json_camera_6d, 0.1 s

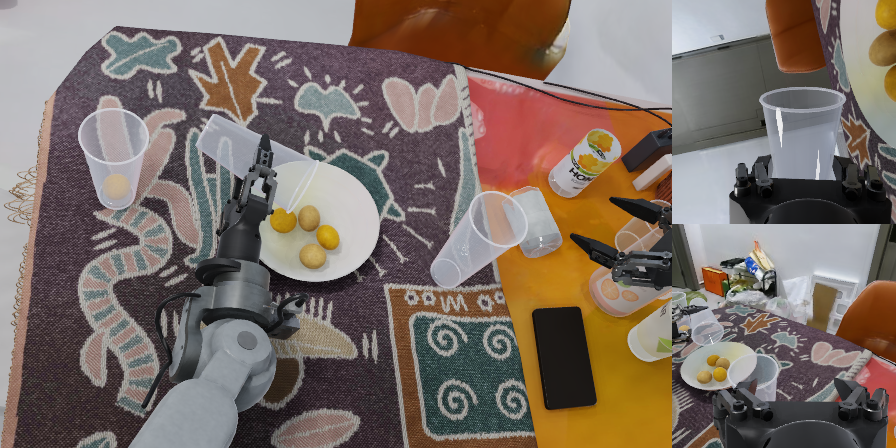R 313 -7 837, -69 -41 60, 72 -51 47, 88. L -102 -88 883, 7 -84 54, -45 46 77, 64. Camera 865, 25 -46 -85
{"right": {"position": [0.313, -0.007, 0.837], "rotation": [-0.109, -0.756, -0.645, 0.718, -0.509, 0.475], "gripper": 0.088}, "left": {"position": [-0.102, -0.088, 0.883], "rotation": [0.892, 0.298, 0.341, -0.447, 0.459, 0.768], "gripper": 0.064}}

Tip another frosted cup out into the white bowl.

{"right": {"position": [0.313, -0.007, 0.837], "rotation": [-0.110, -0.756, -0.645, 0.717, -0.510, 0.475], "gripper": 0.089}, "left": {"position": [-0.104, -0.081, 0.872], "rotation": [0.955, 0.211, 0.210, -0.291, 0.517, 0.805], "gripper": 0.059}}
